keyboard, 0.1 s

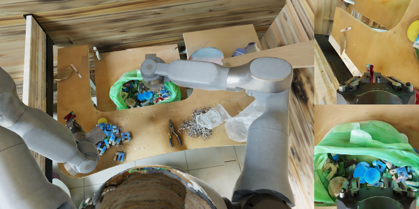R -44 924 398, -12 98 14, 99 11 12, 52. L -370 876 250, -46 64 61, 39 77 -51, 9. Camera 1001, 0 94 34, 100 0 0

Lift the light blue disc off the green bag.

R> a1 f8 w1 L> f5 x9
